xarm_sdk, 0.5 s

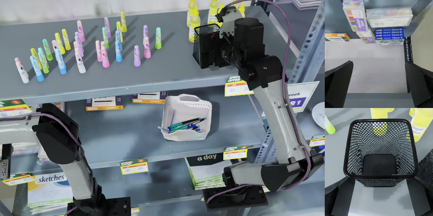R 262 -164 432, 93 24 -27, 25 -97 -1, 87. L 112 506 232, 46 0 -89, 2 100 1, 87. Camera -493 76 997, 69 -8 -72, -11 -99 0
right.set_servo_cartesian([261.6, -163.7, 432.4, -178.8, -74.5, 13.1])
right.set_gripper_position(847)
left.set_servo_cartesian([112.4, 506.4, 232.2, 179.1, 27.6, 178.5])
left.set_gripper_position(850)

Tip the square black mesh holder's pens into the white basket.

right.set_servo_cartesian([197.5, -180.3, 452.2, -180.0, -67.8, 14.2])
right.set_gripper_position(850)
left.set_servo_cartesian([112.5, 506.2, 232.4, 179.1, 27.6, 178.5])
